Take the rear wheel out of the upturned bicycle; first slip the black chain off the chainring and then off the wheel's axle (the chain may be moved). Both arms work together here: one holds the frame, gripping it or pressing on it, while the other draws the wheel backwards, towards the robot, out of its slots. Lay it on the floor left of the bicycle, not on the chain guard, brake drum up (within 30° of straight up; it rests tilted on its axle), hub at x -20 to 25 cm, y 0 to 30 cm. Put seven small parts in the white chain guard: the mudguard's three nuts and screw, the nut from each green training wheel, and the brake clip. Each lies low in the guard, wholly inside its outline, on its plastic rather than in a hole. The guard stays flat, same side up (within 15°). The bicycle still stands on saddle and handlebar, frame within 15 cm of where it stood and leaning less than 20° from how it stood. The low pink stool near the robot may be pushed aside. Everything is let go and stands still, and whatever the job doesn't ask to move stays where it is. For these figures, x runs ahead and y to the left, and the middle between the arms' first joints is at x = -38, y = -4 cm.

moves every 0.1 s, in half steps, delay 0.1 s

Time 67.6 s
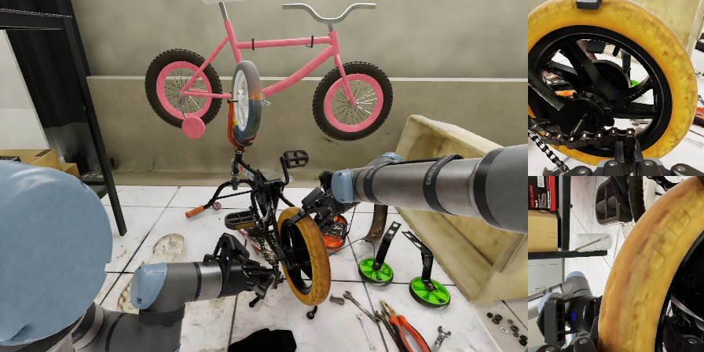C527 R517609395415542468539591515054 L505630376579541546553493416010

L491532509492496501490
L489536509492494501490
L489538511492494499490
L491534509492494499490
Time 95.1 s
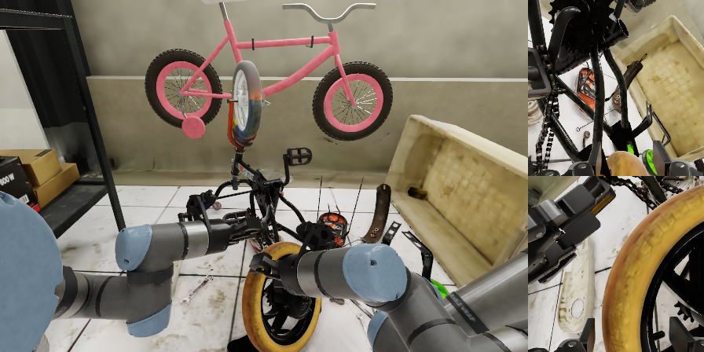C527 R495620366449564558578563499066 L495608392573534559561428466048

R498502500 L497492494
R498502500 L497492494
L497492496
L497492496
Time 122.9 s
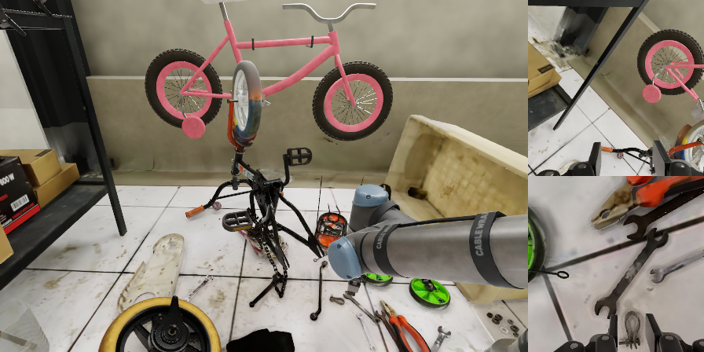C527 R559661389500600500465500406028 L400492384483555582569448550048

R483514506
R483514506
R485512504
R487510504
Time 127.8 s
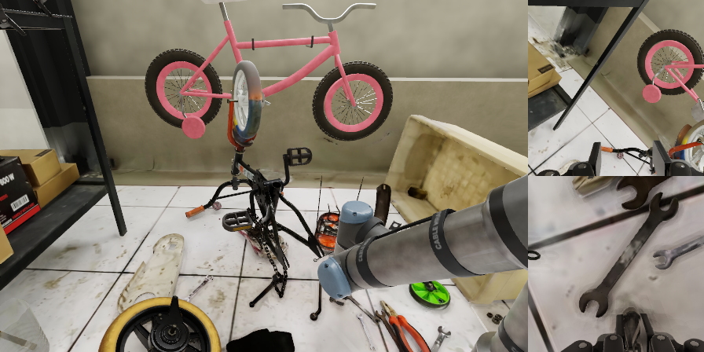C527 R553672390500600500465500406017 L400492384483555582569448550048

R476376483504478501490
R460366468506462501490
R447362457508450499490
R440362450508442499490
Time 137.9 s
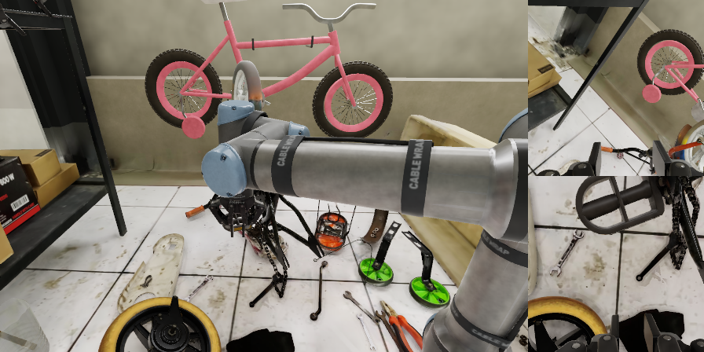C527 R481610390497600502600503502025 L400492384483555582569448550048

R548466486
R527478492
R513488496
R506494499
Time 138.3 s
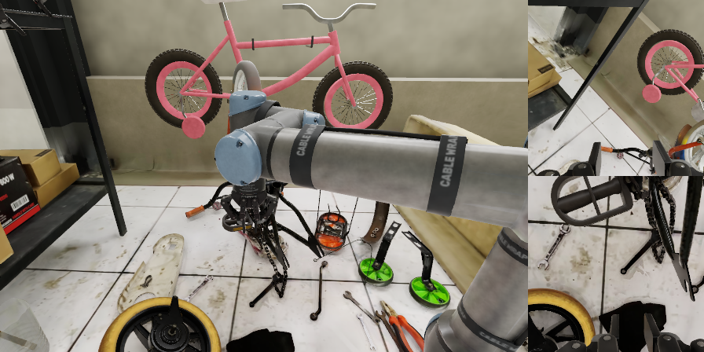C527 R488605388499600501600501503025 L400492384483555582569448550048

R502496500
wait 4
R508498503
R525504511500498500500
R553512525500496500500
R587524540500492500500
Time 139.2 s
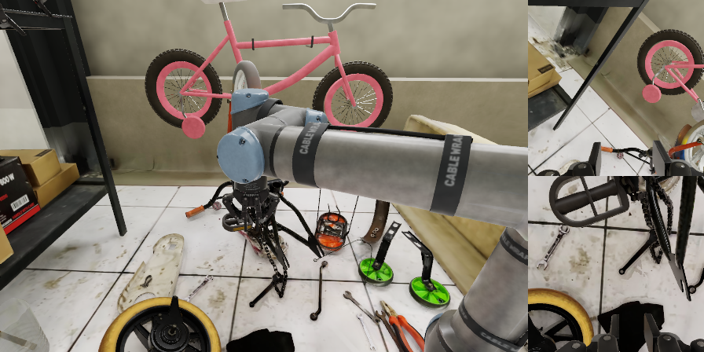C527 R489605388499600501600501503025 L400492384483555582569448550048

R624534553500488500500
R661542562500484500500
R693550564500482498500
R722558558500480498500
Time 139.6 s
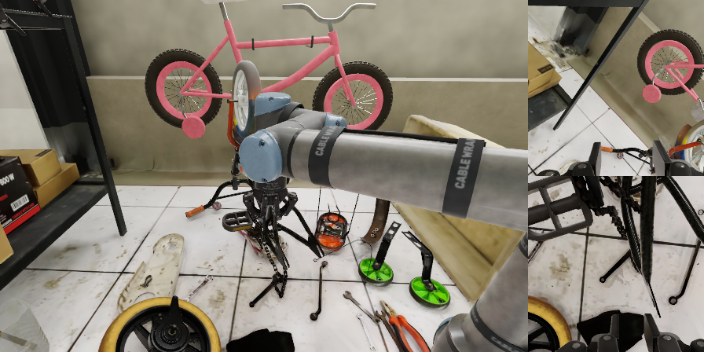C527 R503608394499600501600501508025 L400492384483555582569448550048

R746564547500478498500
R695552532500482498500
R706556517498482500500
R716560501498480500500
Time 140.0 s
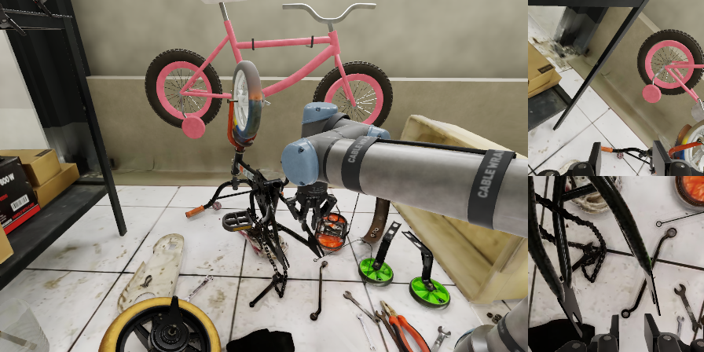C527 R529615401499600501599500516025 L400492384483555582569448550048

R738568485498478500500
R753572465498476500500
R696558466500482500500
R690558451500482500500
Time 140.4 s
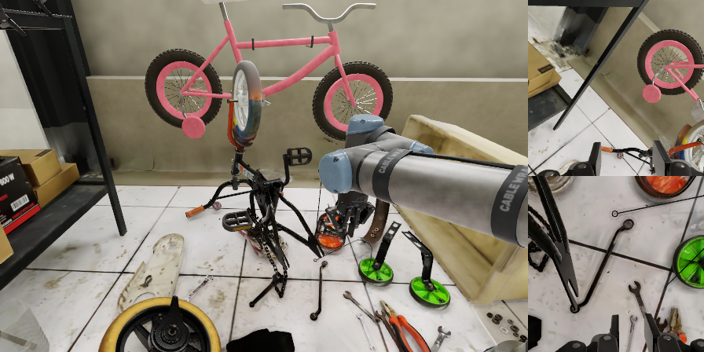C527 R557622400500600501597500525025 L400492384483555582569448550048

R684558440500482500500
R685562426498480500500
R679562415498480500500
R661560411498482500500
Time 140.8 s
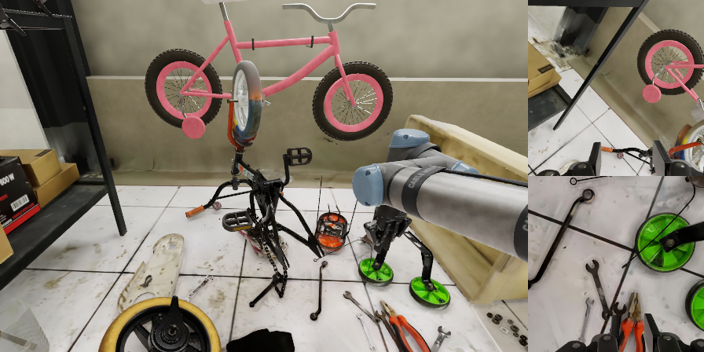C527 R580629394500600500595500532025 L400492384483555582569448550048

R636552415498484500500
R607544425500488500500
R576532444500490500500
R547522462500494500500
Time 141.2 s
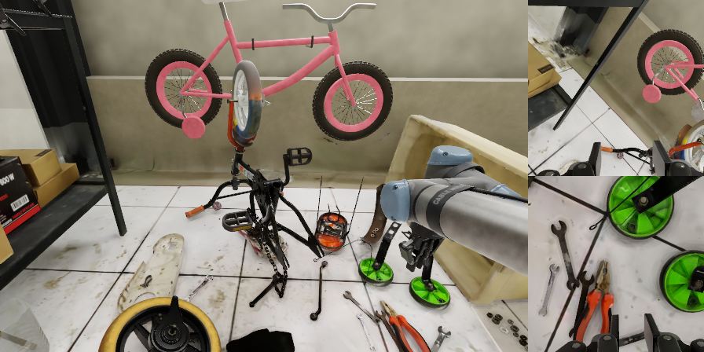C527 R597635384500600500592500539025 L400492384483555582569448550048

R527514477
R514508488
R507504495
R503504496
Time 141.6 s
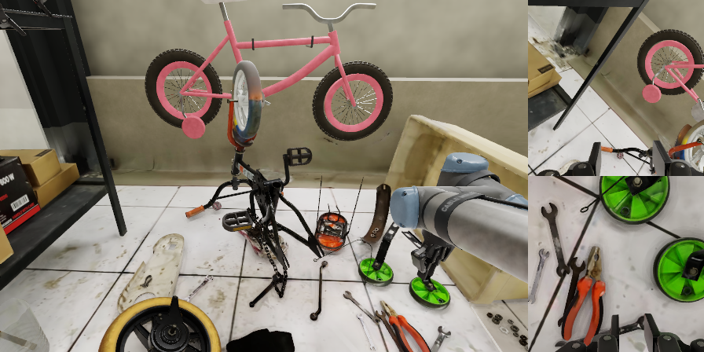C527 R601637381500600500591500541025 L400492384483555582569448550048

hold
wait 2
R511514510
R544550532500496500500
R590598552500492500500
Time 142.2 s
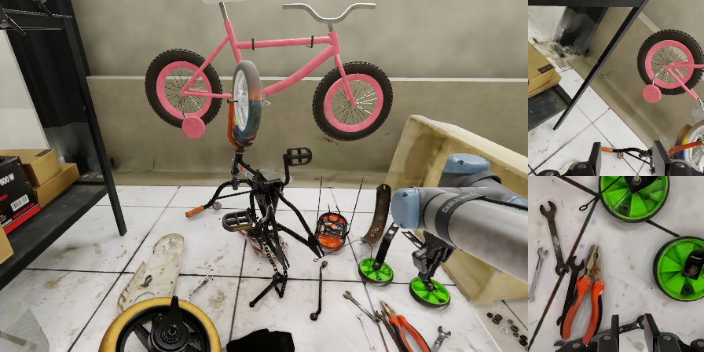C527 R602637381500600500591500541025 L400492384483555582569448550048

R635646562500490500500
R656670553500488500500
R644656537500490500500
R604616520500492500500
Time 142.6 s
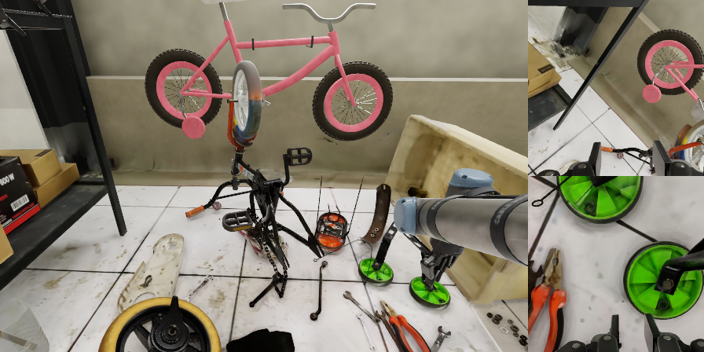C527 R615652387500600500590500544025 L400492384483555582569448550048

R565574509
R534540503
R516520500
R508510499
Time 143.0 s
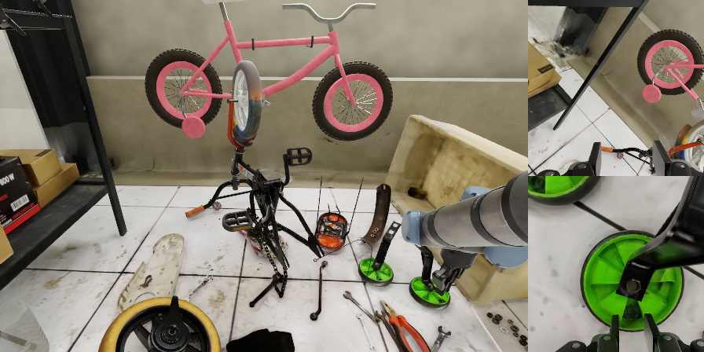C527 R625663389500600500589500546025 L400492384483555582569448550048

R504506501
R502504500
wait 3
R497512504
R497520508
R497530508
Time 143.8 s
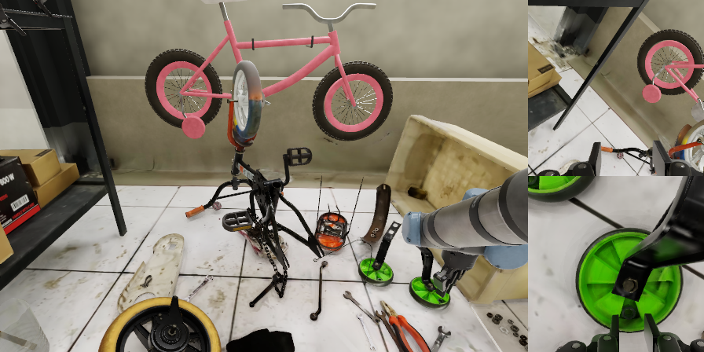C527 R626664389500600500588500547025 L400492384483555582569448550048

R495536507500502500500
R495538505
R496536503
R496532501
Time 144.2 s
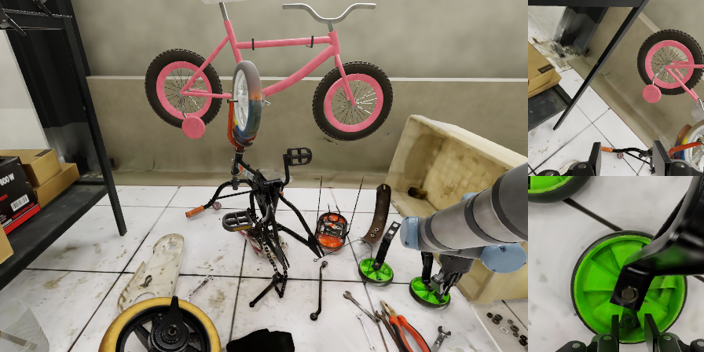C527 R626668390500600500589500546025 L400492384483555582569448550048

R498530502
R498522502
R498514502
R498508500
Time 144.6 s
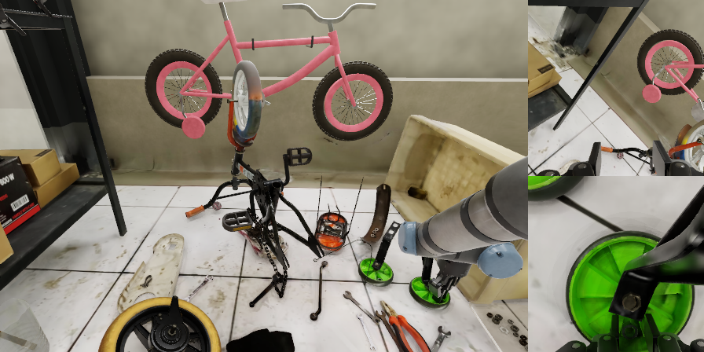C527 R626671390500600500589500546025 L400492384483555582569448550048

R498504500
R498502500498500500475
R498500500498500500475
R498500500498500500475
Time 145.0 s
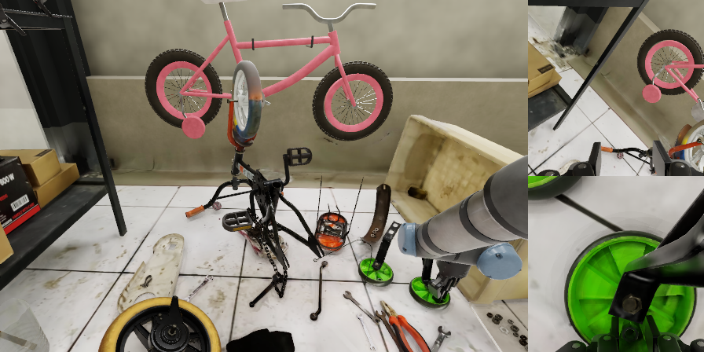C527 R626672390500600500589500546025 L400492384483555582569448550048

hold
R498500502500500500486
R498500502500500500486
R498500502500500500486
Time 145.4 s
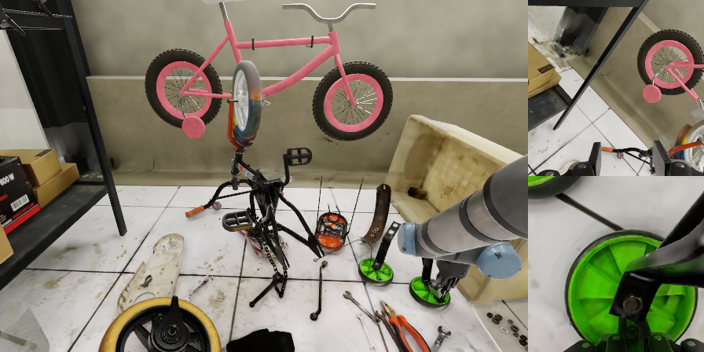C527 R626672390500600500589500546014 L400492384483555582569448550048

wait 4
R500470500
R498440500
R474408497502502502490
R450386493502506502490
R413382486503510504490
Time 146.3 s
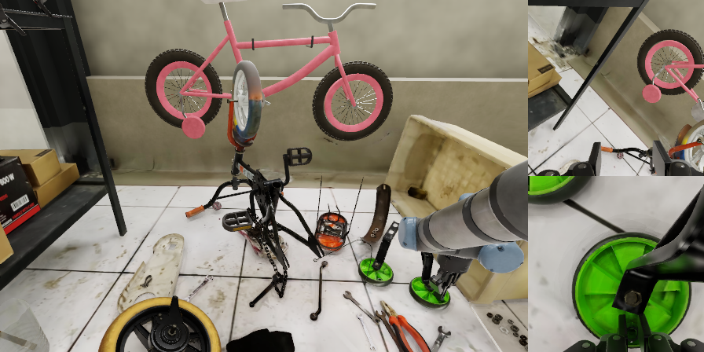C527 R625666390500600499589500546014 L400492384483555582569448550048

R384382480503512506490
R364386478503514506490
R352390474503516506490
R384418476501512506490
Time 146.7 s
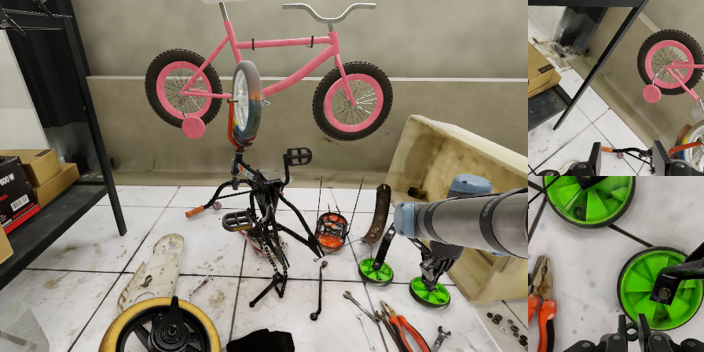C527 R612652389498600501591502541014 L400492384483555582569448550048

R382420476501512506490
R378418476501514506490
R366410474503514506490
R354400474503516506490
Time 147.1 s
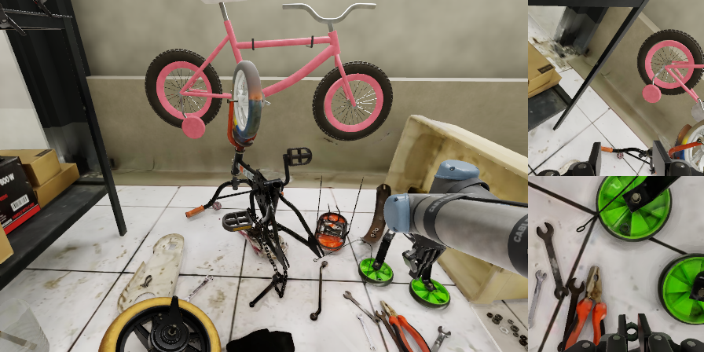C527 R597642386495600502593504536014 L400492384483555582569448550048

R348396474503516508490
R384420478503512506490
R382420478503514506490
R378416478503514506490
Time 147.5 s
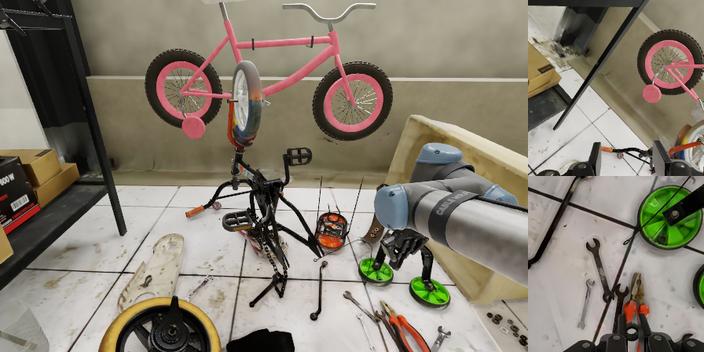C527 R580630384493600503595506530014 L400492384483555582569448550048

R366408476503514506490
R354400474503516508490
R348396474503516508490
R384420478501512506490
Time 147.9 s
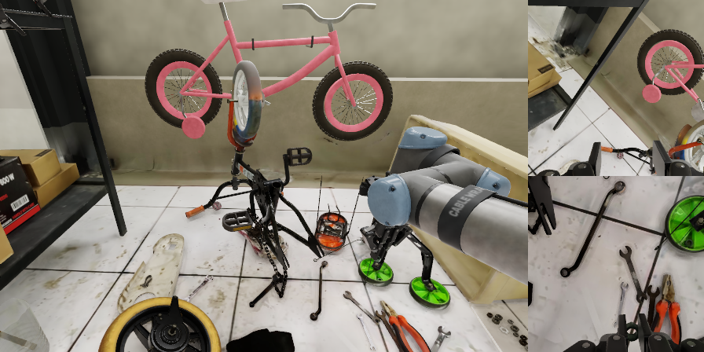C527 R565620381491599505597508525014 L400492384483555582569448550048

R382418478501512506490
R380416478503514506490
R366408476503514506490
R356400475503516506490
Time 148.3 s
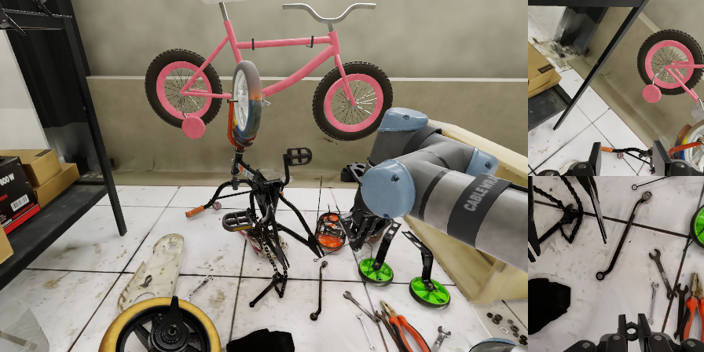C527 R549609379488599506598510519014 L400492384483555582569448550048

R348396474503516508490
R384420478503514506490
R382420478501514506490
R394428480501512506490
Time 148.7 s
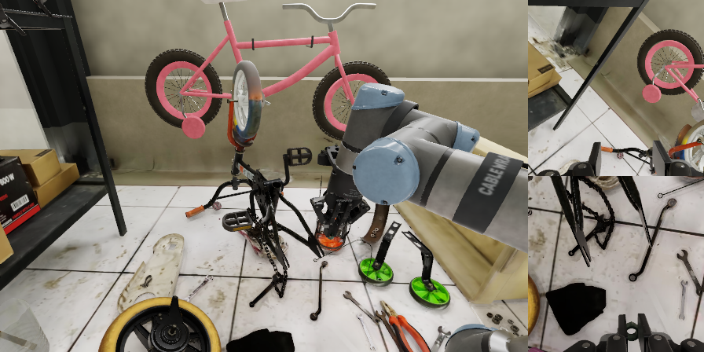C527 R532598376486599509598513513014 L400492384483555582569448550048

R397430482501512504490
R423448486501508504490
R449466491
R473480494
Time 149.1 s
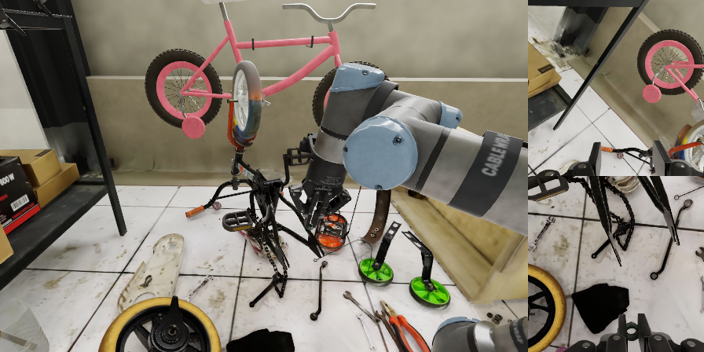C527 R520590374484598510598515508014 L400492384483555582569448550048

R486490496
R494496499
hold
hold
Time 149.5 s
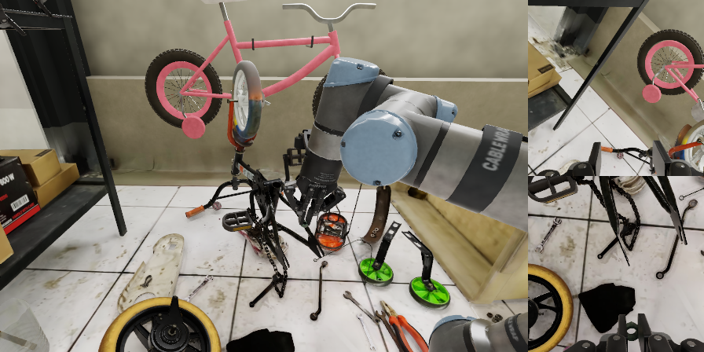C527 R518588373484598510598516508014 L400492384483555582569448550048

hold
R493498505
R471498518
R438498538
R397502565500504500490
R353510591
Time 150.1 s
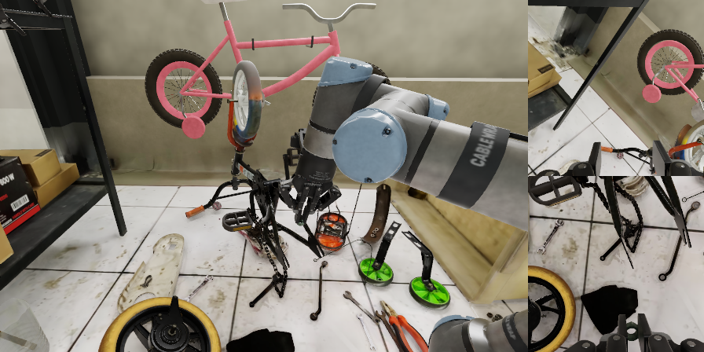C527 R515588376484598510598516508014 L400492384483555582569448550048

R309526614502506502490
R272546633502506502490
R314544606502506502490
R293566616502506502490
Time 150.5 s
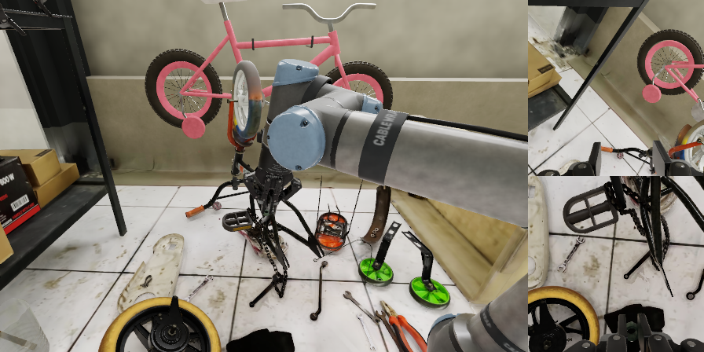C527 R494590388484598511599516506014 L400492384483555582569448550048

R272594623501506504490
R315582598
R290614607502506502490
R273646611502506502490
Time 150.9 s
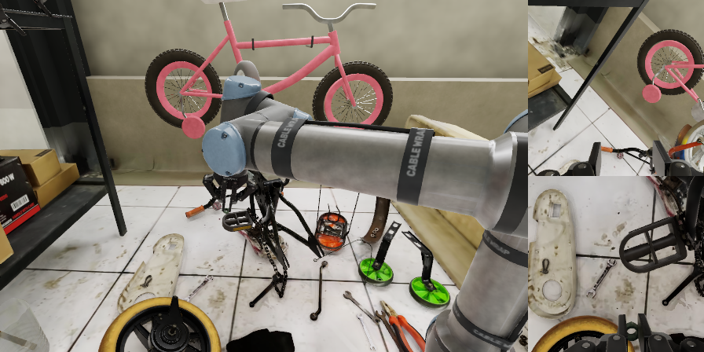C527 R469599402483598512598517503014 L400492384483555582569448550048

R319624587
R300656590500506502490
R297684588499506504490
R339652569
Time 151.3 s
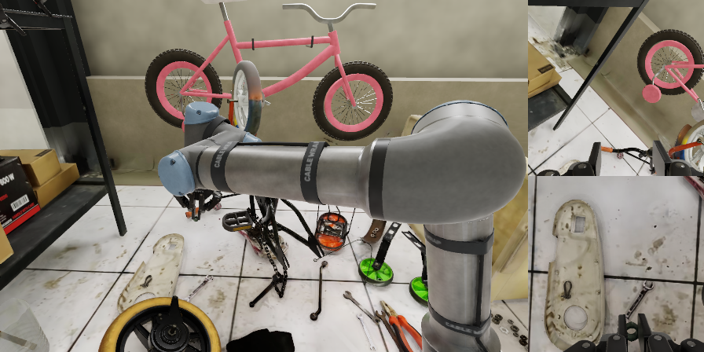C527 R445615414482598513598518501014 L400492384483555582569448550048

R334678567
R341694559502504502490
R377656544
R380666540502504502490
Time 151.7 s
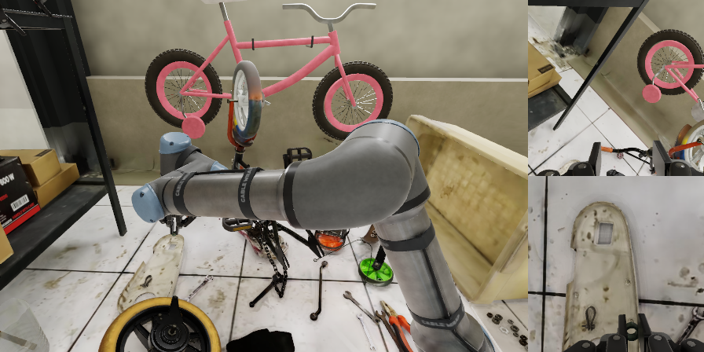C527 R424636422481597513598519499014 L400492384483555582569448550048

R395660534
R406650528
R427624520
R452584514
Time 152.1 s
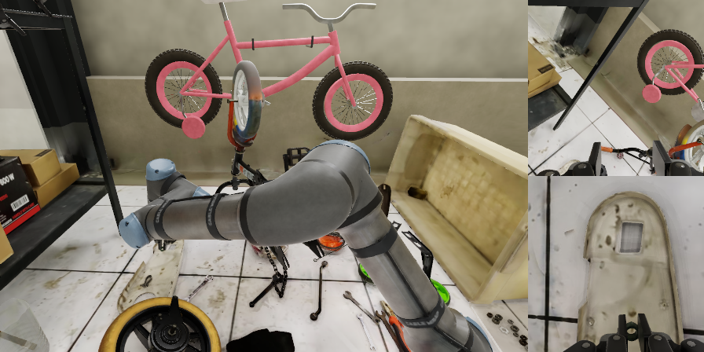C527 R411655427481597514598520498014 L400492384483555582569448550048

R473552508
R485528504
R494514501
R498506502
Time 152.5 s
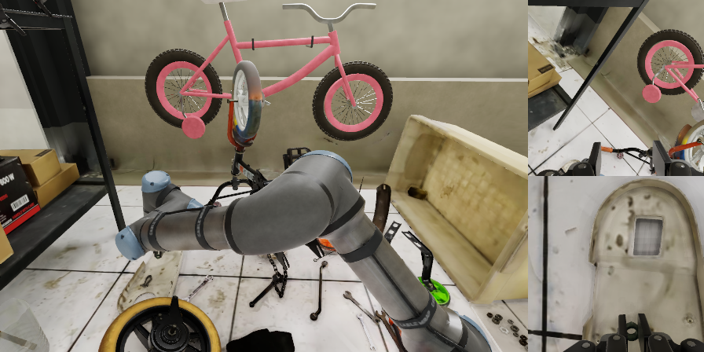C527 R406663428480597514598520498014 L400492384483555582569448550048

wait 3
R498512502
R496522503
R494528503
R493532505
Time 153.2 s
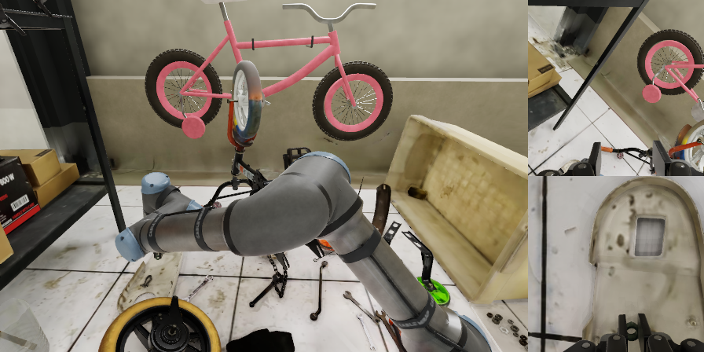C527 R406665428480597514598520498014 L400492384483555582569448550048

R493530505
R495528505
R496526503
R496526503
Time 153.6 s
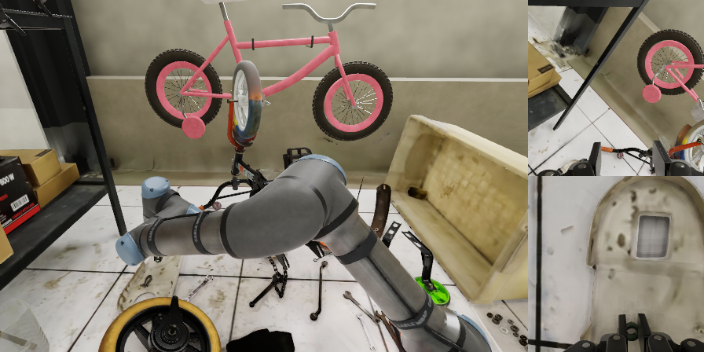C527 R405668429480597514598520498014 L400492384483555582569448550048

R497520504
R498512502
R500508502500502500514
R500504502500502500508
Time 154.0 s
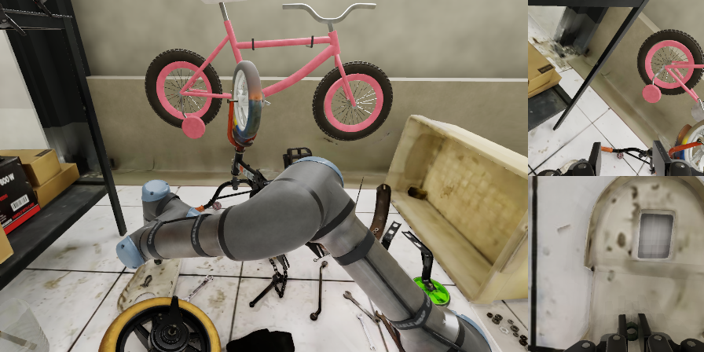C527 R405671429480597514598520498014 L400492384483555582569448550048

R500502502500502500508
R500500500500502500508
hold
hold
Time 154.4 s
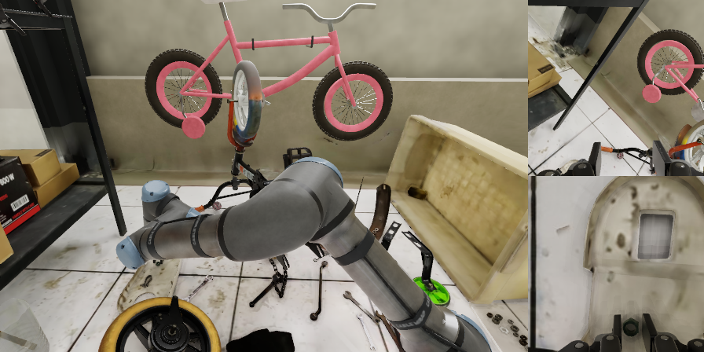C527 R404671429481597514598520497021 L400492384483555582569448550048

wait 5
R511474493
R520446487
R545418466498500498500
R570398447497500496500
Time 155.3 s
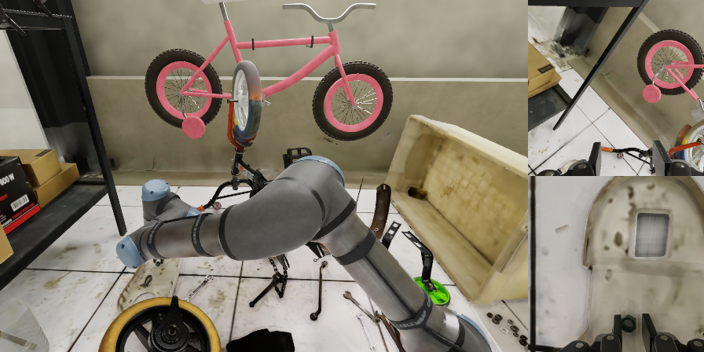C527 R406669428481597514598520497021 L400492384483555582569448550048

R592390428495500493500
R608388414493500493500
R617390407493500491500
R591416425495500493500
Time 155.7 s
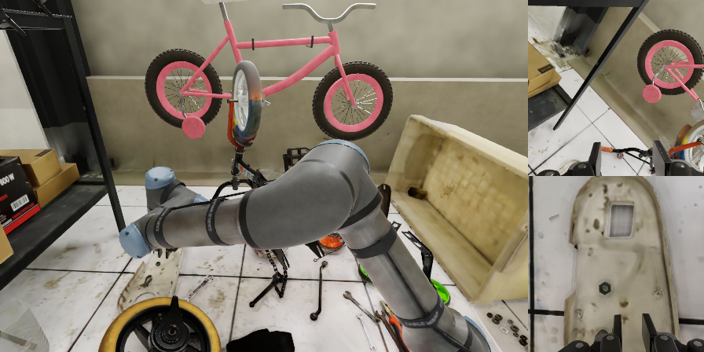C527 R415656421483598512598517496021 L400492384483555582569448550048

R593418424495500493500
R597416422495500493500
R606408413495500493500
R615400406493500491500
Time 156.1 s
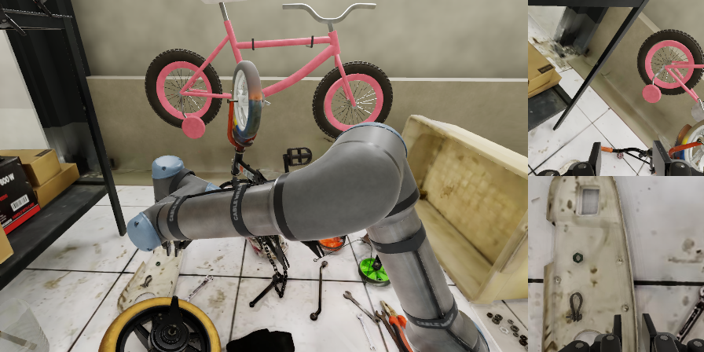C527 R427646411486599510599514496021 L400492384483555582569448550048

R622396403493500491500
R595420426495500493500
R595420424495500493500
R597418422495500493500
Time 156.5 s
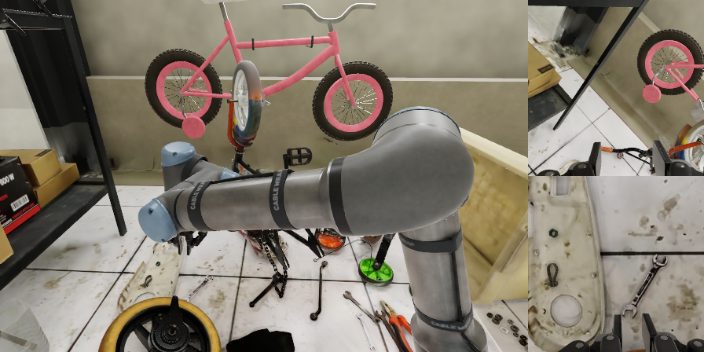C527 R441634400490599507599510496021 L400492384483555582569448550048

R595420424495502493500
R590422427495502493500
R568442446497500496500
R545462464
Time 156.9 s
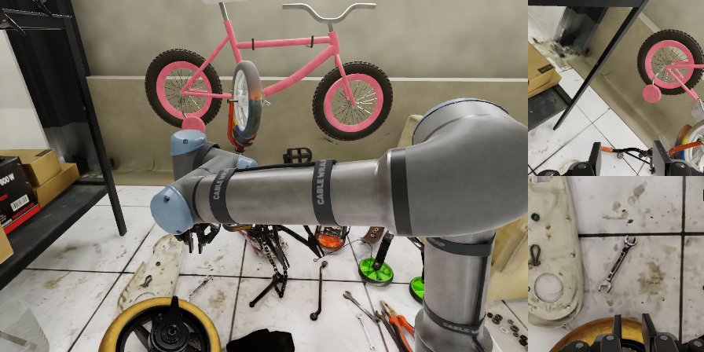C527 R452625391493600506600508495021 L400492384483555582569448550048

R525478479
R511488489
R505494495
R502496498
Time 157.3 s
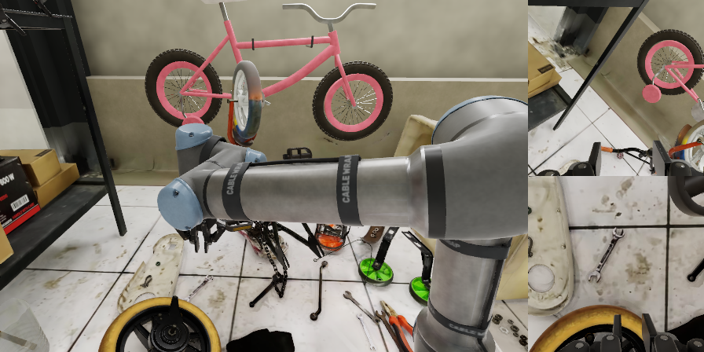C527 R456621388494600505600507495021 L400492384483555582569448550048

hold
R529492510
R604476534498502500500
R714458559496504497500
R701462553
R790454551496506497500
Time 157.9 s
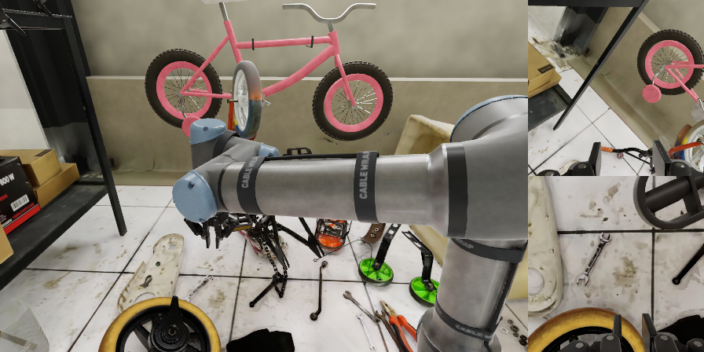C527 R467619391494600504600506495021 L400492384483555582569448550048

R728466532
R803464514496506499500
R736474503
R794478475496506499500
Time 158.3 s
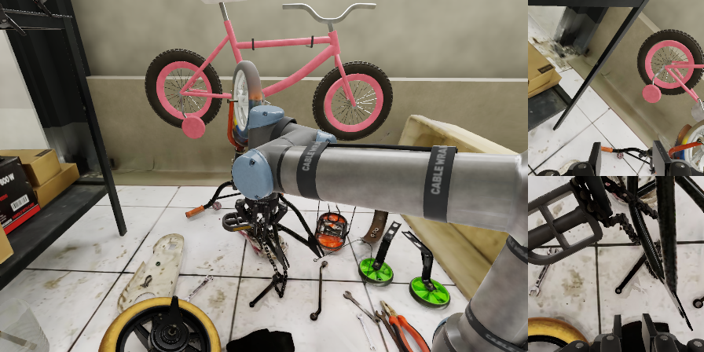C527 R498614396495600503600505492021 L400492384483555582569448550048

R724486471
R755492445496506499500
R750500426496506499500
R694502435
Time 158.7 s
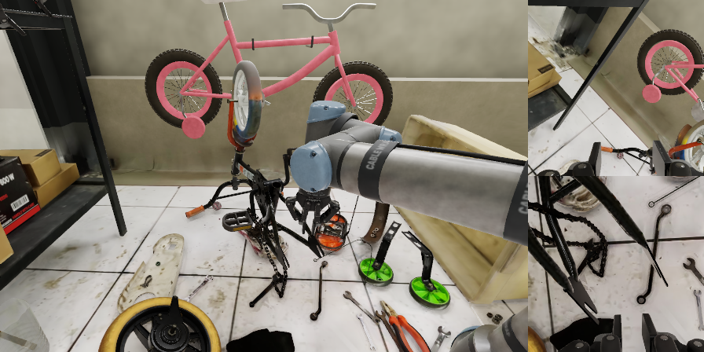C527 R529611393495600502599505490021 L400492384483555582569448550048

R655506440
R596506458
R558504475
R530502486
